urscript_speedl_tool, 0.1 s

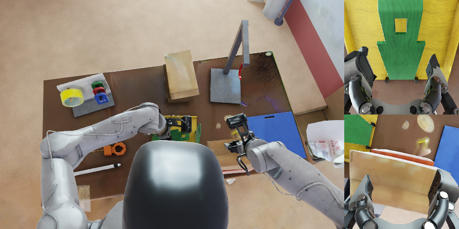R 269 1024 277, -15 88 44, 94 0 33, 97. L 13 1149 332, 37 93 0, -1 0 -100, 89. Camera 1224, 1 93 35, 100 -1 0

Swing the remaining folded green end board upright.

speedl(in_tool([0.000, 0.000, 0.000, 0.00, 0.00, 0.00]), a=5) # right
rq_move(48) # right
speedl(in_tool([-0.004, 0.002, 0.029, 0.00, 0.00, 0.00]), a=5) # left
rq_move(64) # left
